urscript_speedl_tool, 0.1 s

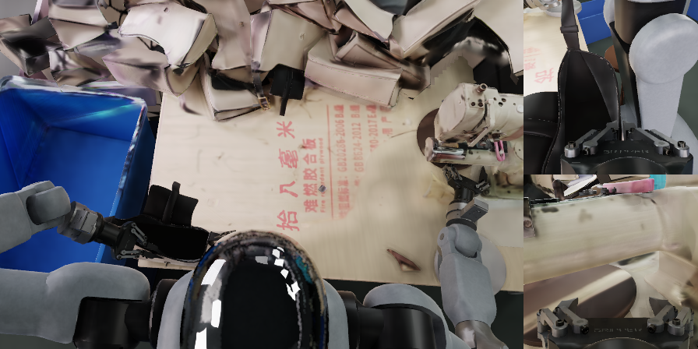R 631 1219 453, 36 30 88, 91 11 -41, 91. L -226 1088 152, 73 64 -25, -32 0 -95, 8. Camera 1238, 2 95 32, 100 -2 0

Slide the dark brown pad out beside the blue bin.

speedl(in_tool([0.025, -0.005, 0.119, 0.00, 0.00, 0.00]), a=5) # right
rq_move(27) # right
speedl(in_tool([0.000, 0.000, 0.000, 0.00, 0.00, 0.00]), a=5) # left
rq_move(255) # left
